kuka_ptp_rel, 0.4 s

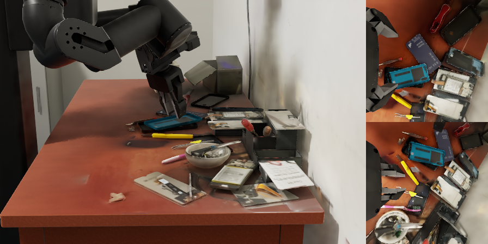R joints 3 -26 32 -128 -63 87 -42, 243 -63 96, 26 24 -93, 65 -76 -1, 31. L joints 25 13 -2 -126 100 63 90, 217 170 99, 14 -3 -99, 30 -95 7, 107. Camera 195 -1340 460, 5 95 -30, 100 -5 0

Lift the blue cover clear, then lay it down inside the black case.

R: PTP_REL {A1 -2.92, A2 -4.04, A3 4.32, A4 1.58, A5 -6.12, A6 -5.66, A7 -4.20}
R: GRIP(29.7)
L: PTP_REL {A1 -14.32, A2 12.64, A3 -29.74, A4 2.52, A5 4.59, A6 -36.29, A7 -0.33}
